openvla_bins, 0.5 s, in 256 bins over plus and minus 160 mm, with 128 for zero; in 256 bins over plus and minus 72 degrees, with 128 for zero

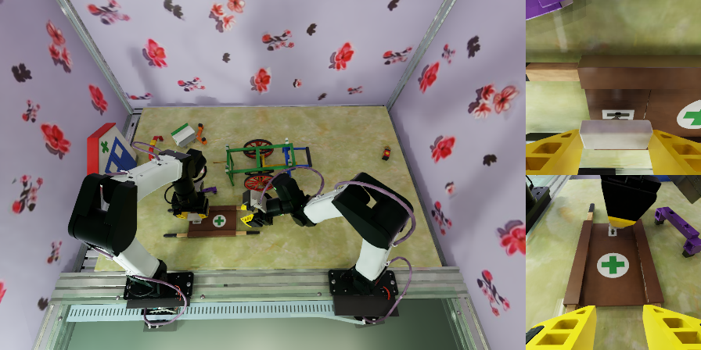R -59 126 842, -90 24 36, -3 -86 50, 35. L -228 133 851, 1 70 72, 100 -3 1, 47. Camera 847, 0 -50 -86

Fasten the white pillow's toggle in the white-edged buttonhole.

127 128 128 128 128 128 95 130 131 128 129 128 128 8
